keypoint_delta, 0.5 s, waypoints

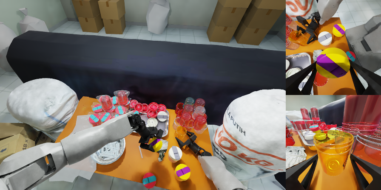R 281 922 408, -60 9 80, 80 0 60, 89. L 66 746 276, 56 77 -30, -38 -9 -92, 82. Base. Camera 965, 0 75 66, 100 0 0

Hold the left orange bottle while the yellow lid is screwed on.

R499501499535498527469498477 L500500500515504537484497462 B500500501
